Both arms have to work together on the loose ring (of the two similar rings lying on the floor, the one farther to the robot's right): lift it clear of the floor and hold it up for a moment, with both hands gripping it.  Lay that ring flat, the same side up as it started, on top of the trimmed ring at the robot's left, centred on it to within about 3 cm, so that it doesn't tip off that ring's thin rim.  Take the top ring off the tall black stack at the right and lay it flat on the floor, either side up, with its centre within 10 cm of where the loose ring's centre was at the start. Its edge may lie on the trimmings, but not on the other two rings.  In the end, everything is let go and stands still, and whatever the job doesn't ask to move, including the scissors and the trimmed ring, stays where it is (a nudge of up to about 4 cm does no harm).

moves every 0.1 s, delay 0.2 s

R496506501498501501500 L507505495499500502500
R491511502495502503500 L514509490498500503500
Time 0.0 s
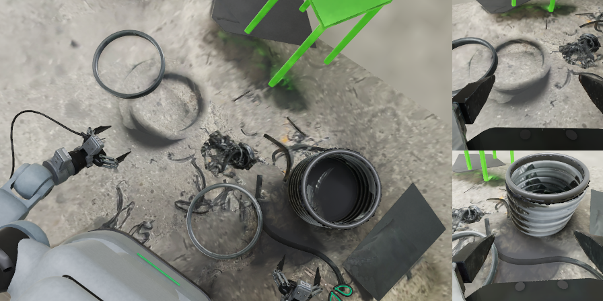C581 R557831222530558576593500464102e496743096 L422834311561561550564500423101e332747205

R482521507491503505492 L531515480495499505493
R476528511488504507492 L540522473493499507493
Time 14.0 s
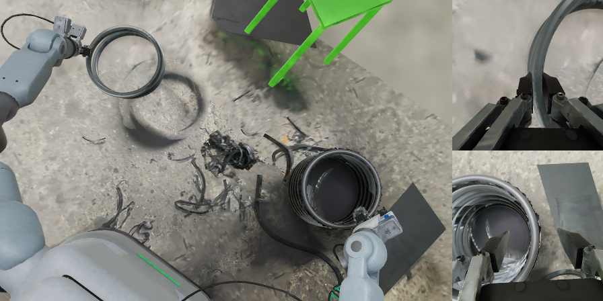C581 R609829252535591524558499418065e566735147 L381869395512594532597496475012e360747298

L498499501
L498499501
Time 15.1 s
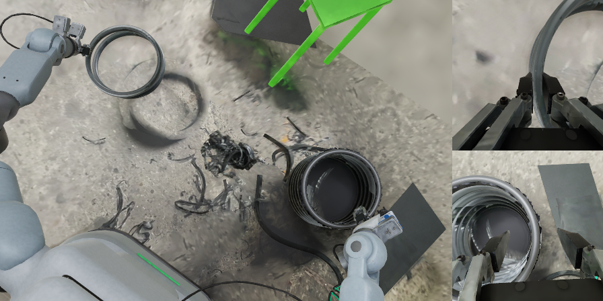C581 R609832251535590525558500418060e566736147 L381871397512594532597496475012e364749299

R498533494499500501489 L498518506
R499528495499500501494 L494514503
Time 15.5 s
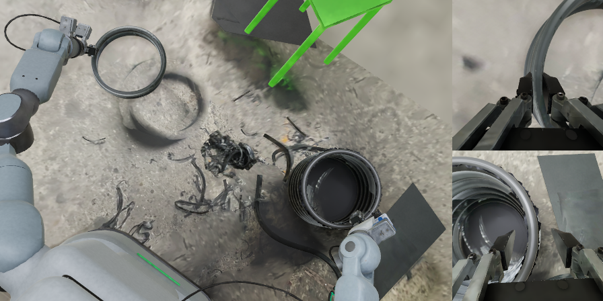C581 R609842250535591525558500419049e565739149 L383877399514594532597495475012e376753302

R501507499500500499460 L494504499
R501503500500501499460 L494502499
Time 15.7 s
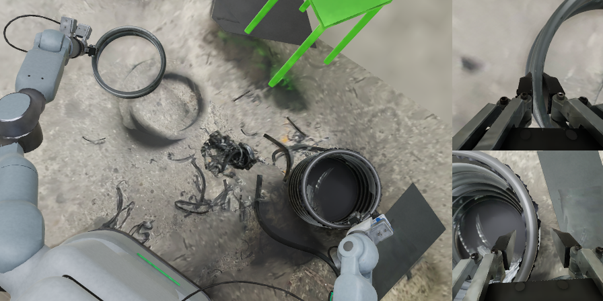C581 R608845249534591524558500419048e565739149 L383878399513594532597495475012e379754302

R499502500500500500464 L495501499
R500502499499500500483 L496502499
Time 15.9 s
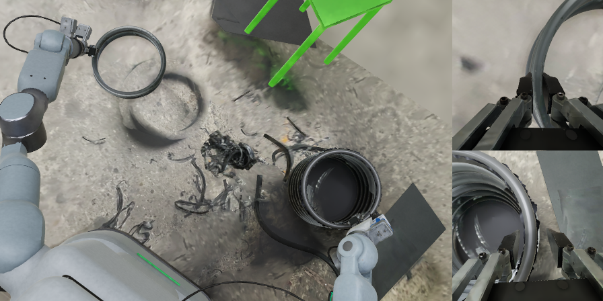C581 R609845250535590525558500418018e565739150 L383879399513594532597495475012e380754302

R500502499499500500488 L496502498
R500502498499500500489 L496502498
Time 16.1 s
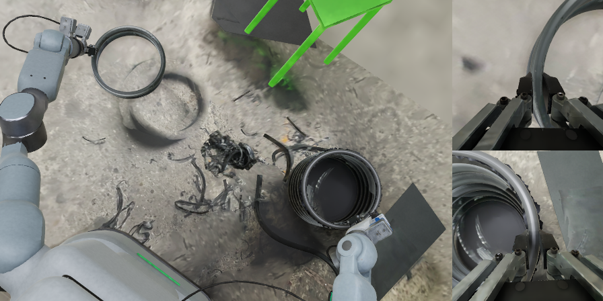C581 R609846250535590525558500418012e565739150 L383879399513594532597495475012e381754303

R500501498500500500489 L497501498
R500501499500500500490 L498501499
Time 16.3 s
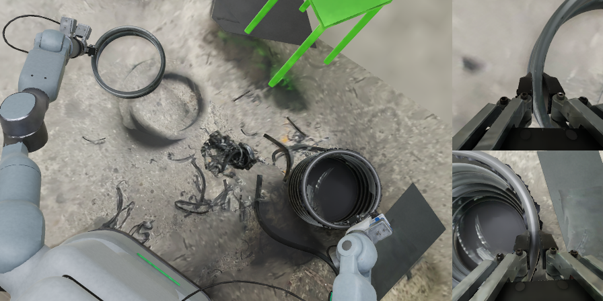C581 R609846250535590524558500418012e565739150 L382879399513594532597495475012e381754302

L499501499
hold
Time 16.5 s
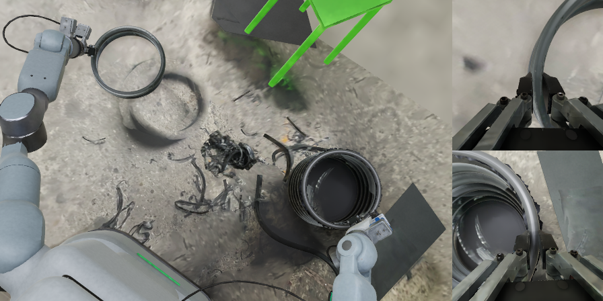C581 R609846250535590524558500418012e565739150 L382879399513594532597496475012e380754302

hold
hold
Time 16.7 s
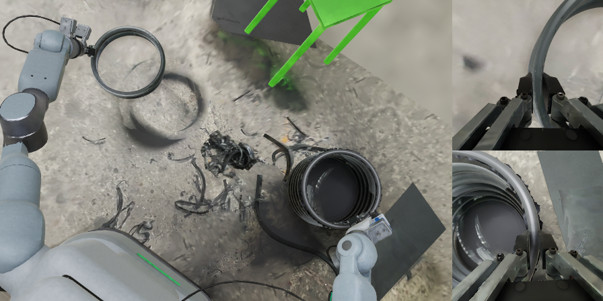C581 R609846250535590524558500418012e565739150 L382879399512594532597496475012e381754302

R500492499501500501490 L500499500500500500540
R500483500 L500499500500500500540
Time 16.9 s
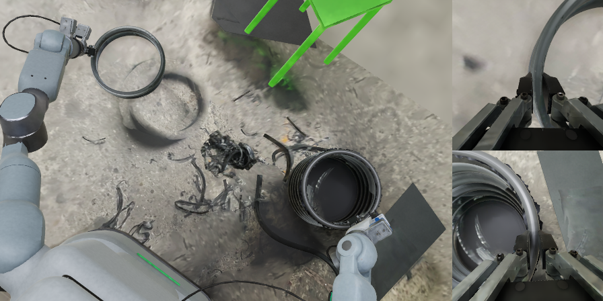C581 R609846250535590524558500418011e565739150 L382879399512594532597496475012e380754302

R493466500503499502490 L501491501500500499535
R486451505506498502490 L506484502500500499516
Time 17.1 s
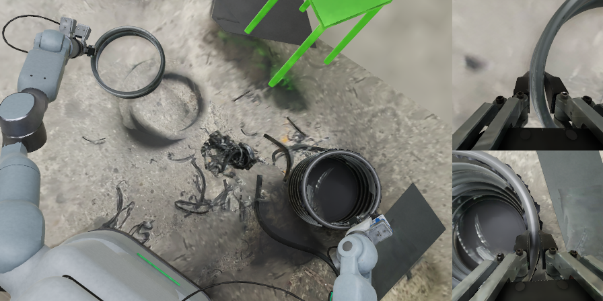C581 R608845247534591523558499418012e566738148 L380878399511594532597497475037e379754302

R469461503505496501490 L506468510500501499518
R451481499503493501490 L511458516500502498515
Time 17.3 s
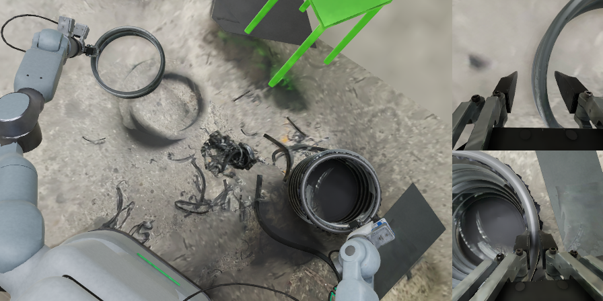C581 R606837247532591526558503418012e566733144 L379875400511594532597497477052e374752302

R438496497502492502490 L510454528501501498535
R439497495502492501490 L507456533501501499528
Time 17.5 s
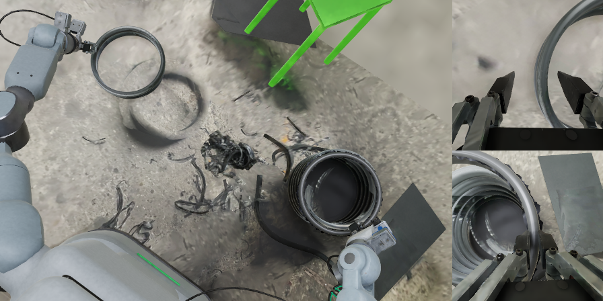C581 R595833245530591529562504421012e565729139 L380866403512594532597496476068e370747303

R442495495502493501490 L504468527500500500529
R441496494502493501490 L499477520500499500515
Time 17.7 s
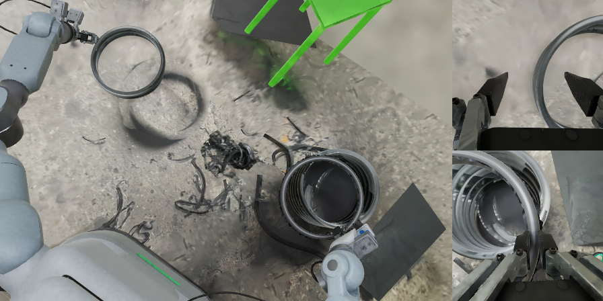C581 R587833243529591530564505424012e565727137 L382859408513594532597495475087e372744305

R441497495502492501490 L497490509500499500508
R440498494502492501490 L497496504
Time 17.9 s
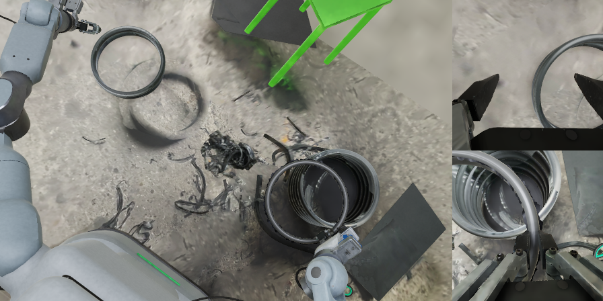C581 R573833240527591532569505427012e564725134 L382854413513594532597495475100e376742308

R441503494502493502490
R442509494502493502490
